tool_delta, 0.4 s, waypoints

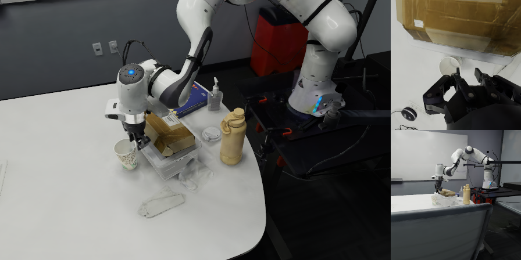R -217 764 703, -12 98 16, 68 20 -70, 44. Camera 935, 0 70 71, 100 0 0

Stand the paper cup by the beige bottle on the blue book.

R488498509501498501499
